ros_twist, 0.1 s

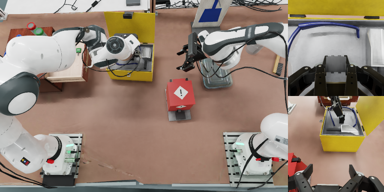R 455 -149 171, 7 70 -71, 99 -10 0, 88. L 523 120 141, 43 -7 -90, -9 -100 3, 35. Camera -39 5 1038, 32 4 -95, -1 -100 -5

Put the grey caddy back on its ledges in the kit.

right_twist: {linear: {x: 0.000, y: 0.000, z: 0.000}, angular: {x: 0.00, y: 0.00, z: 0.00}}
right_gripper: {position: 0.088}
left_twist: {linear: {x: 0.005, y: -0.003, z: -0.026}, angular: {x: 0.00, y: 0.00, z: 0.00}}
left_gripper: {position: 0.000}
